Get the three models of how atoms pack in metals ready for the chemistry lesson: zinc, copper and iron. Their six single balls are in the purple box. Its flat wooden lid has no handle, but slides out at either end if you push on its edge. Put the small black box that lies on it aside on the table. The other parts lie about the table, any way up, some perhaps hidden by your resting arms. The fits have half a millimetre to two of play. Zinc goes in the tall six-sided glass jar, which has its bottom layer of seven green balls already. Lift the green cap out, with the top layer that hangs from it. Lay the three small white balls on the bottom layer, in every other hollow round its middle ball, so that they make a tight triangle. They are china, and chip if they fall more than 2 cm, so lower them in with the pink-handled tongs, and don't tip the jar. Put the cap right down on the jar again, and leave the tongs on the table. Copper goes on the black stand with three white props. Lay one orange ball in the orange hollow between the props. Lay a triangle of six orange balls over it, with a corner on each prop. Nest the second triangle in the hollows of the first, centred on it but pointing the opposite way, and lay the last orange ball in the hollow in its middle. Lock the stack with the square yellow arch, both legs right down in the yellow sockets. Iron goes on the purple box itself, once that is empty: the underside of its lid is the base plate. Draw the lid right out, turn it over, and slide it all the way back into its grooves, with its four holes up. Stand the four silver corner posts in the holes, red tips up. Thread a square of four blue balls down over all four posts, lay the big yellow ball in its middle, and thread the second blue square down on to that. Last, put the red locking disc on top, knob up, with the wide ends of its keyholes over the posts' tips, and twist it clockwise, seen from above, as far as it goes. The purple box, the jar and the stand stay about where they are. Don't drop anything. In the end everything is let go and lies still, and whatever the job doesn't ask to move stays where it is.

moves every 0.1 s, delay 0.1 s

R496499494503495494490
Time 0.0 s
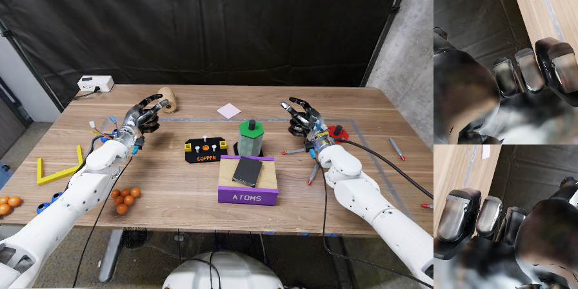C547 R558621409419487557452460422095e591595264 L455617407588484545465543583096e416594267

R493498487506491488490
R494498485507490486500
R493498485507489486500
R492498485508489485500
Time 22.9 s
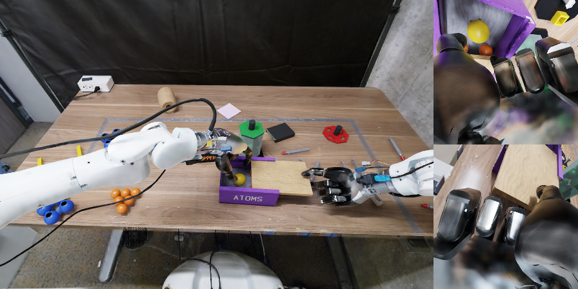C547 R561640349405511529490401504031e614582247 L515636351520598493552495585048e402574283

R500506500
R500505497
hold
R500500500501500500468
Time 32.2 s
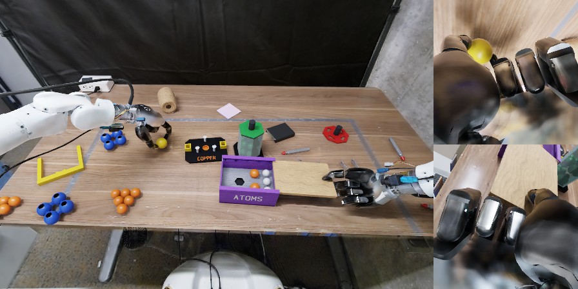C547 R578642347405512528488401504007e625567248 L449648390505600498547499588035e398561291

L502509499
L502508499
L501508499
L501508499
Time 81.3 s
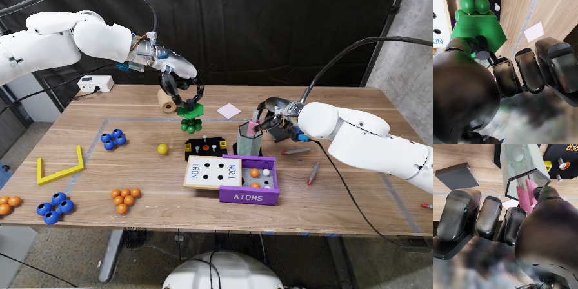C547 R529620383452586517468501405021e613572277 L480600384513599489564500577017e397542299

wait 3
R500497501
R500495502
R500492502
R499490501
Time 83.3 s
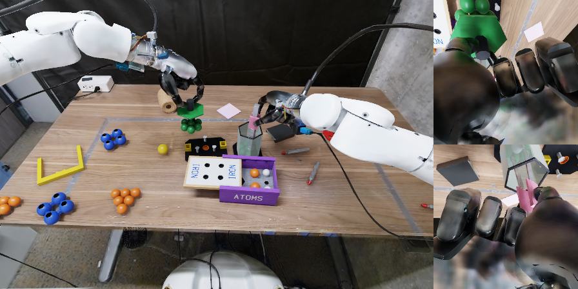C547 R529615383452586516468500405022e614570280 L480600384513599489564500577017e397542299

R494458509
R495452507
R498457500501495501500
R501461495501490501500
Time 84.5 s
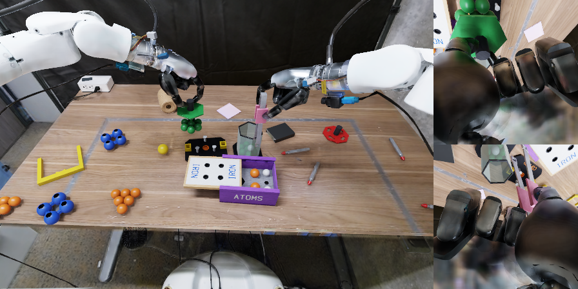C547 R530596365452586486524497403022e627550271 L480600384513599489564500577017e397542299

R510510478498482499500e498510498
R508511478498482500500
R507511479498482500500
R507511479498481500500
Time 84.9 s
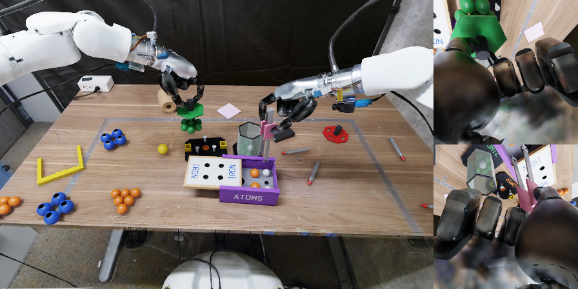C547 R534600354460586469552493415022e626552272 L480600384513599489564500577017e397542299

R506511481499483500500
R505510486499486500500
R504509488499488500500e490514510
R501504495499494500500e493511506
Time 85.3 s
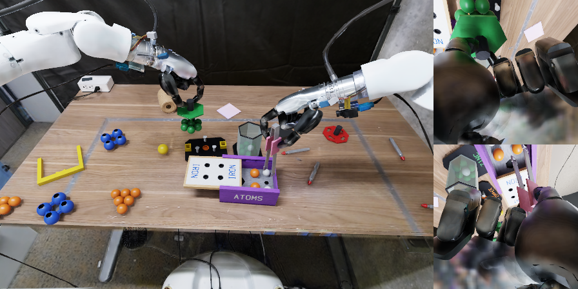C547 R536604347467586461567492426022e624556275 L480600384513599489564500577017e397542299

R500504499500497501500
R500507498500496500500
R501510497499496500500
R500508497499496500500
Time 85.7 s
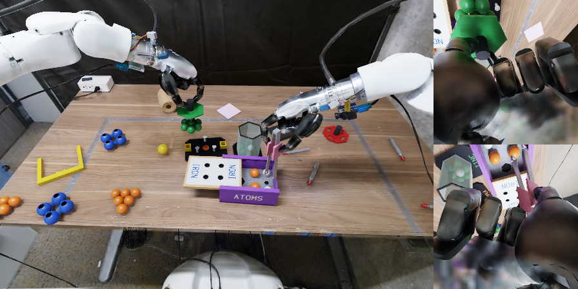C547 R536606346469586459571492430022e622559277 L480600384513599489564500577017e397542299

R500508498499496500500
R500507498500496500500
R500507498500497500500
R500504499
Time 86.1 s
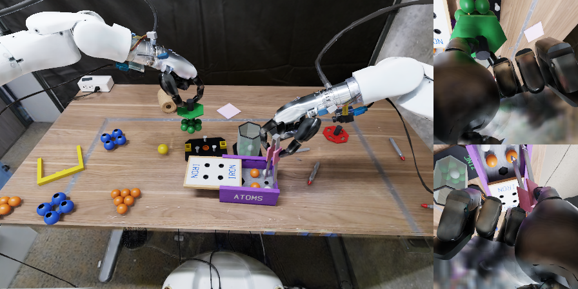C547 R536608345471586457575492434022e620560279 L480600384513599489564500577017e397542299

R500502500
hold
hold
R499503501
R499504502
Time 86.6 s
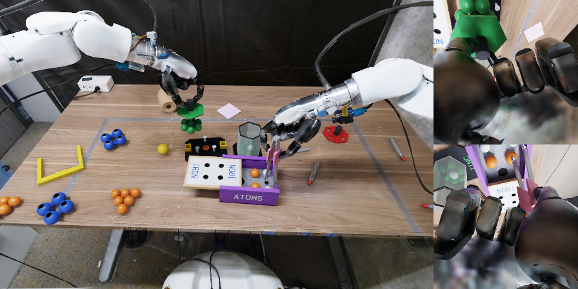C547 R536609345472586457575492434022e620561279 L480600384513599489564500577017e397542299

R500506501
R500507500
R500506499
R499507498
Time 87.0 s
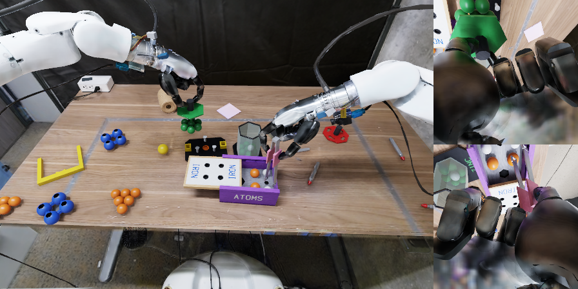C547 R536611345472586457575492434022e619562280 L480600384513599489564500577017e397542299

R500509499
R500508499
R499508499
R499508499
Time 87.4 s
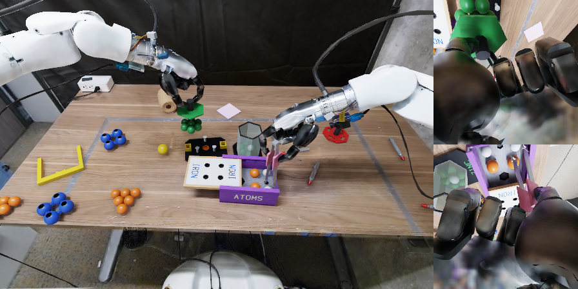C547 R536613345472586457575492434022e619562280 L480600384513599489564500577017e397542299

R499508499
R499508499
R499508500
R500508499
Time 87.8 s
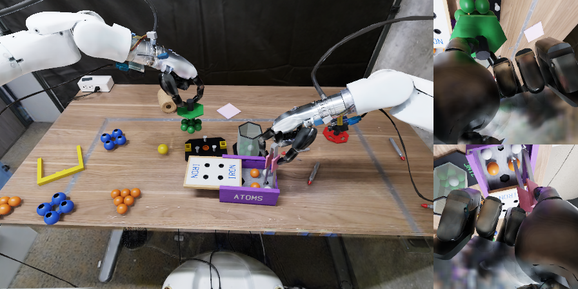C547 R536616345472586457575492434022e618563280 L480600384513599489564500577017e397542299

R500508499
R499508499
R499508499
R499508500
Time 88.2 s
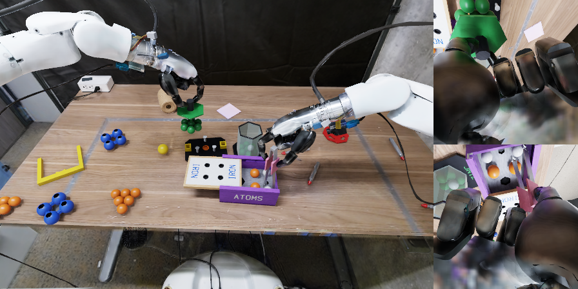C547 R536619345472586457575492434022e617565280 L480600384513599489564500577017e397542299

R499508500
R499506500
R499505499
R499506500
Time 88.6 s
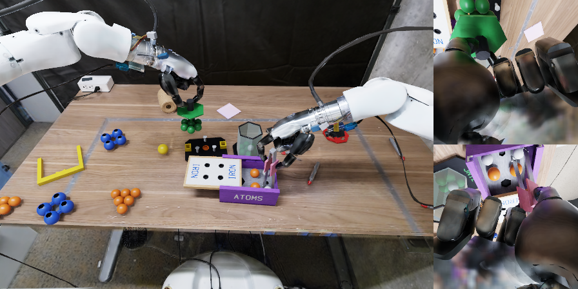C547 R536621345472586457575492434022e617565280 L480600384513599489564500577017e397542299

R499505500
R500503499
R500501499500500500492
R500501499500500500492
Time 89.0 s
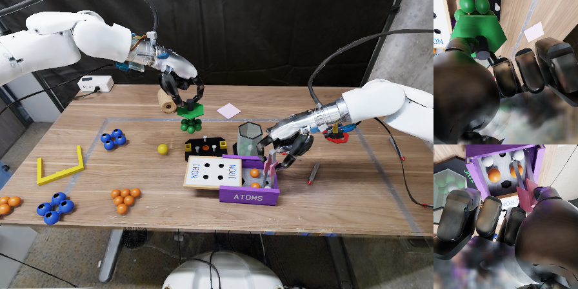C547 R536622345472586457575492434021e616566280 L480600384513599489564500577017e397542299

hold
hold
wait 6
R500489501
R499478502
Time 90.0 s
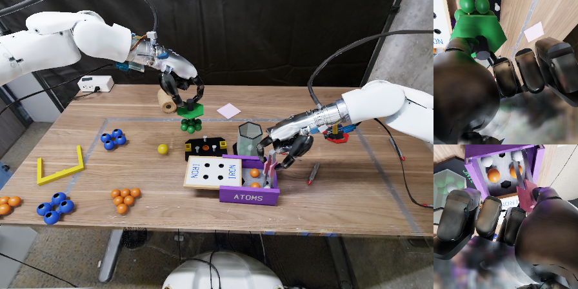C547 R536621344472585456575491435019e617565280 L480600384513599489564500577017e397542299

R499464505
R499456507502501500500
R499465510504509499500
R499477511505517499500
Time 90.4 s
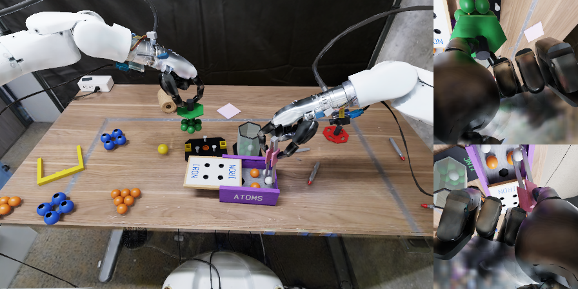C547 R535606348468587462569494428019e622558276 L480600384513599489564500577017e397542299

R499487508504519498500
R499491507503519498500
R497492509504519498500
R498493510504519498500e508492479
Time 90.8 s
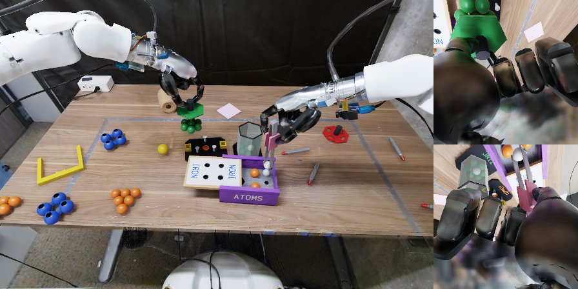C547 R535602353461589475548497412019e627553268 L480600384513599489564500577017e397542299

R497494510503518498500e504500483
R495493511503519499500
R495493512503519501500
R495493511502519503500
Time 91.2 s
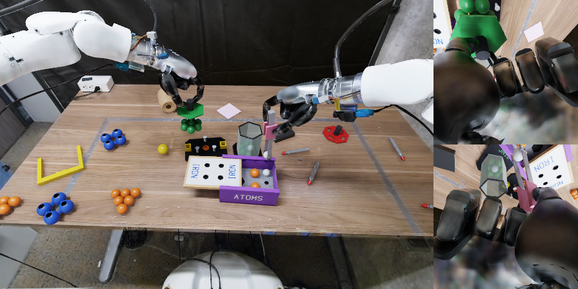C547 R534599359458590491522501402019e629553263 L480600384513599489564500577017e397542299

R495494512501519504500e491529496
R493494513501519504500e486538501
R491493513501519506500
R491493513501519506500
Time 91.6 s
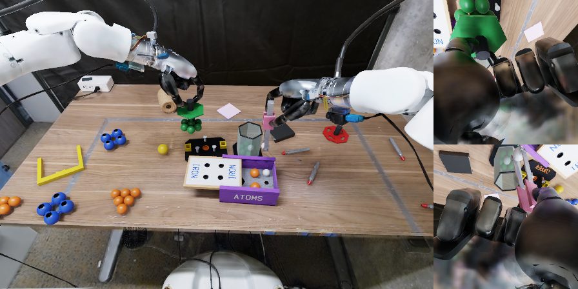C547 R534597366454588506493503400019e625561264 L480600384513599489564500577017e397542299

R491493513502518505500
R490493513502518505500
R489494514501518505500
R488495514501518505500
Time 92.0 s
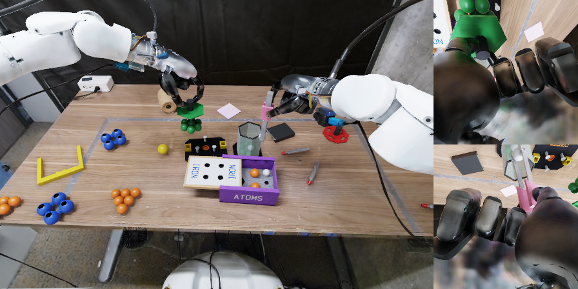C547 R533595373453585524461505408019e614573272 L480600384513599489564500577017e397542299

R488495514501518505500
R487496514501518505500
R487505512499518506500e416558500
R488511511498520506500e413552496
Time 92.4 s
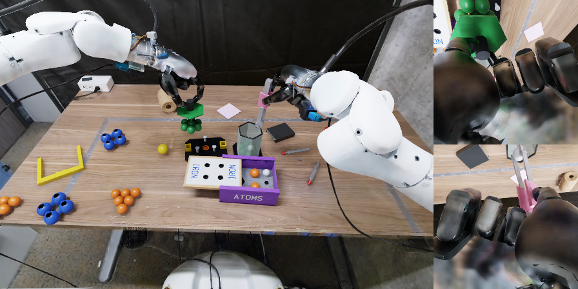C547 R533590379455582537446508416019e599583278 L480600384513599489564500577017e397542299

R489513508497519505500e419541495
R488517504497515505500e431531492
R488519502496511504500e446522488
R491518501496507503500
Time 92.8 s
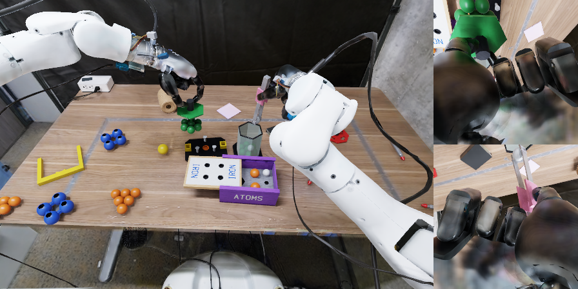C547 R530593382459580544431504428019e579594277 L480600384513599489564500577017e397542299

R498512503499506502500
R498509503500505502500e474509486
R497508501500504501500e472510483
R498507499499502502500
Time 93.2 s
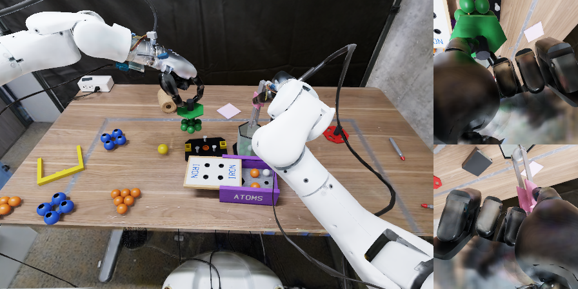C547 R529596383461579548426504433019e569598274 L480600384513599489564500577017e397542299

R500504499
hold
hold
hold
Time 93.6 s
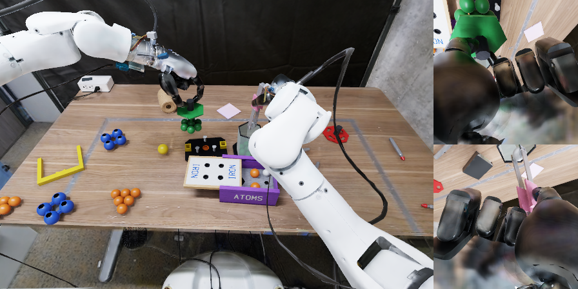C547 R529597383461579547425502434019e566599270 L480600384513599489564500577017e397542299

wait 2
R500513501
R501525502
R504532502e490510472
R504531502e481511467
R504525499
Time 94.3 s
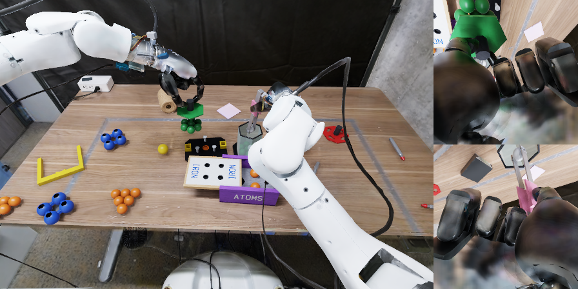C547 R529606385460578548426503433019e565601265 L480600384513599489564500577017e397542299

R504522499
R503518502e486503483
R502519501e485503482
R503516499
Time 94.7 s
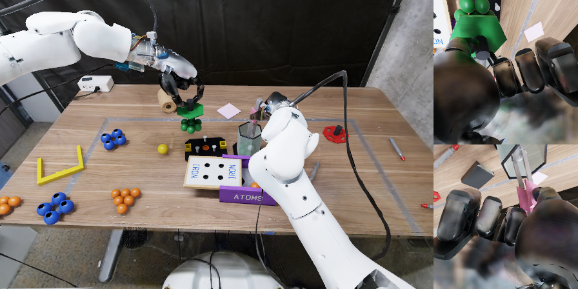C547 R530614385461579548425503434019e560603258 L480600384513599489564500577017e397542299

R502513499
R501510501
R500510500
R501509500e494501493
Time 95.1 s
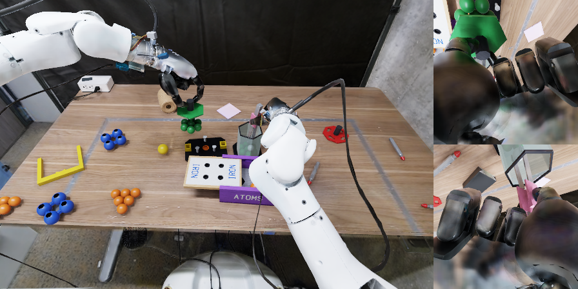C547 R530617386461579548425503434019e558603255 L480600384513599489564500577017e397542299

R500509500e493501493
R500510500
R501508499
R501504499
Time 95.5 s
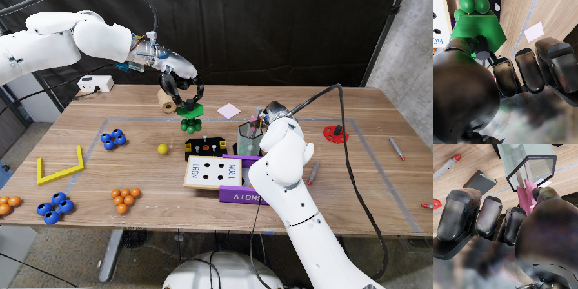C547 R530620386461579547425502434019e556603254 L480600384513599489564500577017e397542299

hold
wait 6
R500501500500500500508
R500501500500500500508
hold
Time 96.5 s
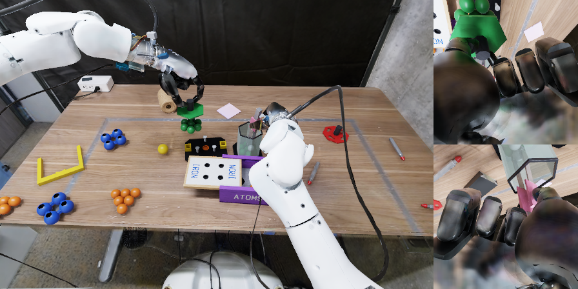C547 R530620386461579547425502434021e556603253 L480600384513599489564500577017e397542299

hold
hold
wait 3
R499497501
R499495502
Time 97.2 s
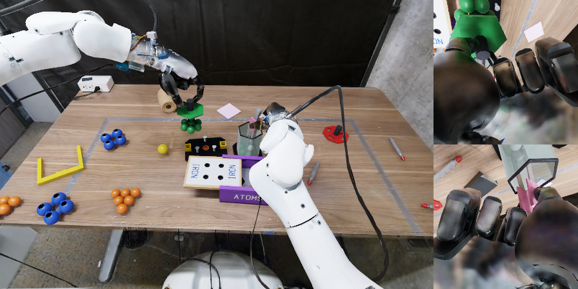C547 R530620386461579547425502434022e556603254 L480600384513599489564500577017e397542299

R499491502
R499489502
R499488502
R500488502
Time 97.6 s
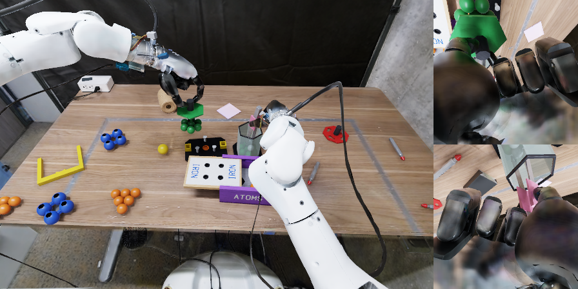C547 R530617386461579547425502434022e556603255 L480600384513599489564500577017e397542299

R500492501
R499495501
R499497500
R500498500
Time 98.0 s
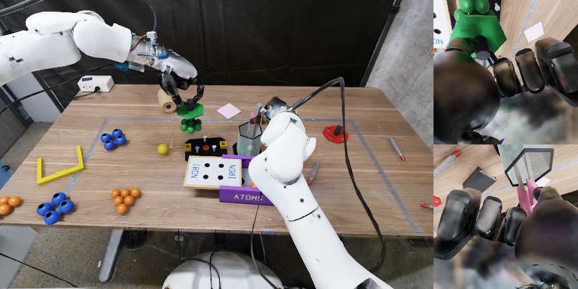C547 R530616386461579547425502434022e557603256 L480600384513599489564500577017e397542299

R500498501
R500498501
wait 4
R498486496
R496473493
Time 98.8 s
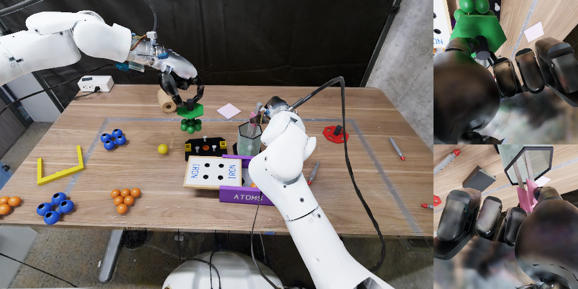C547 R530613385461579547425502434022e556603258 L480600384513599489564500577017e397542299

R494459495
R494456497e488496514
R500455492501498500500e487497508
R503459483499497500500
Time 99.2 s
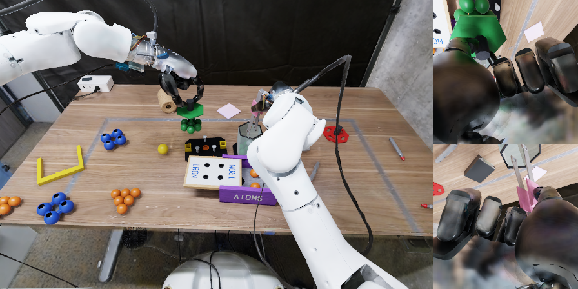C547 R529598382461580546426503433022e556602260 L480600384513599489564500577017e397542299

R511476474498497499500
R511491469498497499500e498505474
R515503465497497498500e497506461
R509506476498498500500
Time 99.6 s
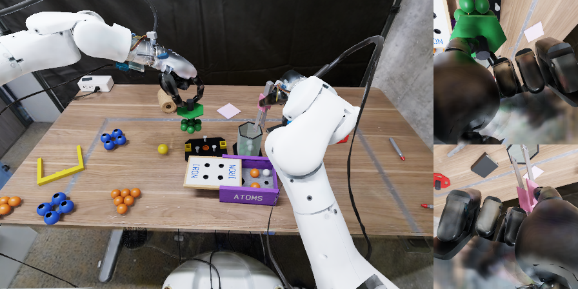C547 R533591371461582543429503429022e555603256 L480600384513599489564500577017e397542299

R510513478498498499500
R511518474497497498500e504503463
R513520471497498498500e503502458
R510517478497499499500
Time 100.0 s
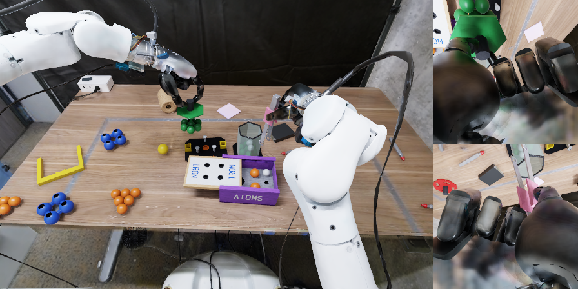C547 R537596362461583540432503427022e557604244 L480600384513599489564500577017e397542299

R506518487
R503518493499499499500
R503519494498499499500e500499482
R503517495e497498484
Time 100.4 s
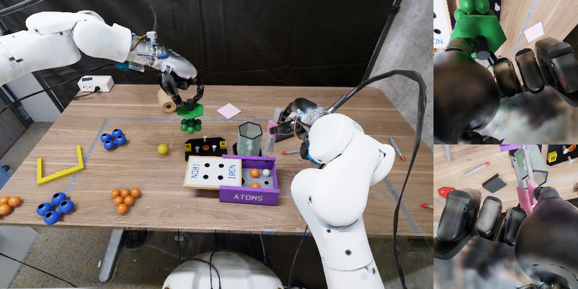C547 R538602359461584538433502426022e558604236 L480600384513599489564500577017e397542299

R503514497499499499500
R502512497
R503511497
R502511497
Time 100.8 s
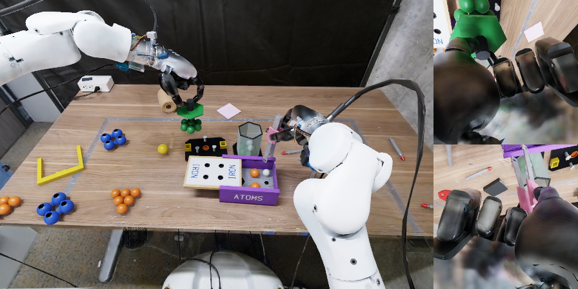C547 R538605358461584537434503425022e559604233 L480600384513599489564500577017e397542299

R502511497498500499500
R502510498
R502506499
R501504499
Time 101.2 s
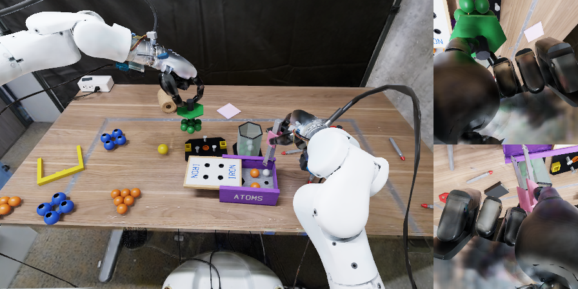C547 R538608357462585536434502425022e559604232 L480600384513599489564500577017e397542299

R501502499
R501502499
R501502499
R501502499
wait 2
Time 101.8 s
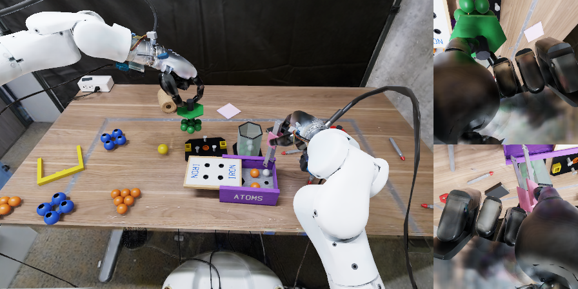C547 R539609357462585536434502425022e560603231 L480600384513599489564500577017e397542299

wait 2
R500502500
R500503500
R500506499
R500507499
R501507499
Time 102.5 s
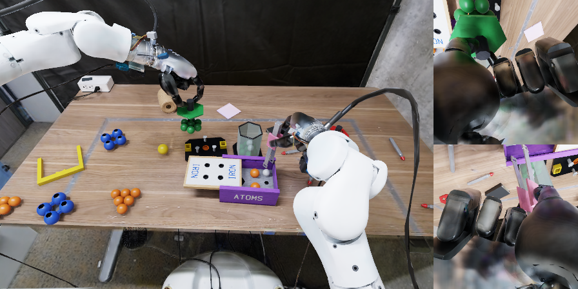C547 R539610357462585536434502425022e560603230 L480600384513599489564500577017e397542299

R501507499
R501508499
R500507499
R500507500
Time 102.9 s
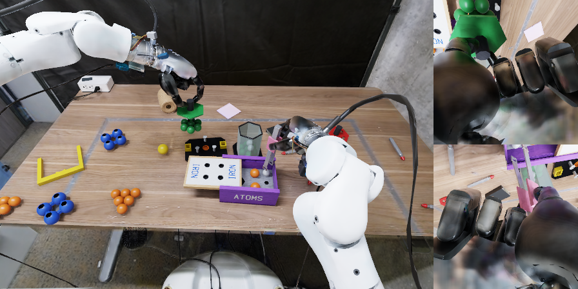C547 R539613357462585536434502425022e561603229 L480600384513599489564500577017e397542299

R500508500
R500508500
R501508499
R501507500
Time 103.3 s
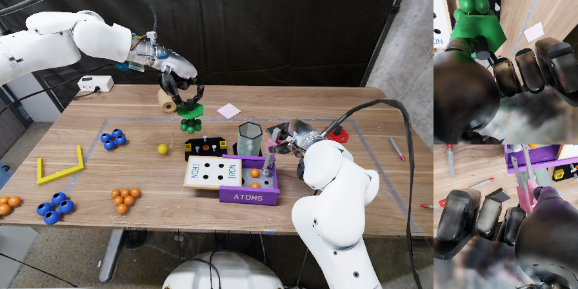C547 R539615357462585536434502425022e561603227 L480600384513599489564500577017e397542299

R501507500
R500507500
R500508499
R500507499
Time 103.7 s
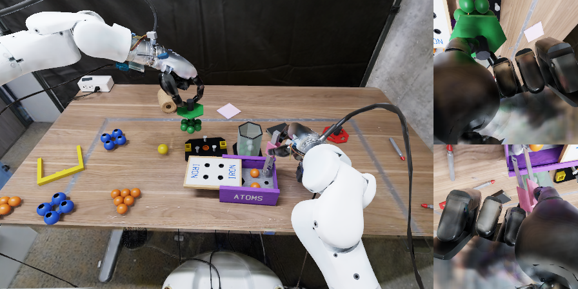C547 R539618357462585536434502425022e561603226 L480600384513599489564500577017e397542299

R500507500
R499507501
R500506500
R500505500
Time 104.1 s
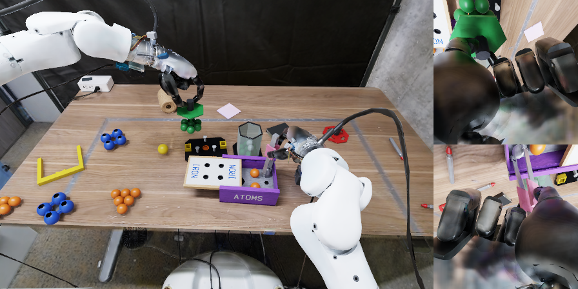C547 R539621357462585536434502425022e562603226 L480600384513599489564500577017e397542299

R500504500
R499503500
hold
R500500500500499500492
